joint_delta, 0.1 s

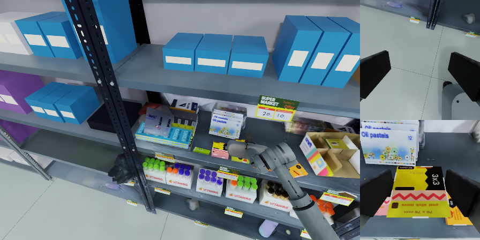R joints 159 -82 -119 -87 -7 79 39, 769 -253 81, 76 -18 -62, -23 -97 0, 77. L joints -87 -89 102 -101 14 45 -17, 417 406 -278, 43 0 -90, -1 -100 -1, 88. Base. Camera 260 2 679, 74 4 -67, 3 -100 -2

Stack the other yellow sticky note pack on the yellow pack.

R485487518509480479484495
